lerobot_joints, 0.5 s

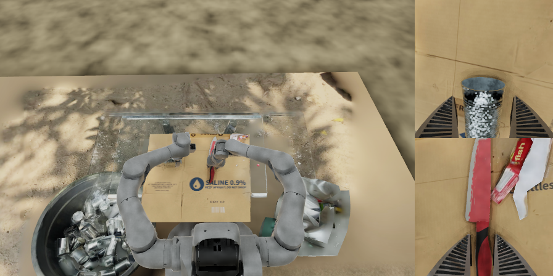R joints 32 -24 -110 -78 156 -20 -52, 556 -16 25, 18 12 -98, -10 -99 -14, 40. L joints -29 30 101 -82 -8 64 -55, 604 212 53, 19 20 -96, -97 -14 -22, 98. Camera -100 27 1377, 54 -1 -84, -2 -100 0
{"right_j1.pos": 32.0, "right_j2.pos": -24.2, "right_j3.pos": -110.0, "right_j4.pos": -77.8, "right_j5.pos": 156.2, "right_j6.pos": -20.3, "right_j7.pos": -51.6, "right_grip.pos": 33, "left_j1.pos": -28.6, "left_j2.pos": 29.5, "left_j3.pos": 101.2, "left_j4.pos": -81.9, "left_j5.pos": -7.8, "left_j6.pos": 64.2, "left_j7.pos": -55.4, "left_grip.pos": 81}

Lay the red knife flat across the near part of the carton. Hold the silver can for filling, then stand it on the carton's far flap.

{"right_j1.pos": 33.1, "right_j2.pos": -23.1, "right_j3.pos": -112.2, "right_j4.pos": -76.9, "right_j5.pos": 156.9, "right_j6.pos": -19.7, "right_j7.pos": -49.8, "right_grip.pos": 34, "left_j1.pos": -27.3, "left_j2.pos": 28.7, "left_j3.pos": 101.0, "left_j4.pos": -79.5, "left_j5.pos": -7.6, "left_j6.pos": 62.8, "left_j7.pos": -54.4, "left_grip.pos": 82}
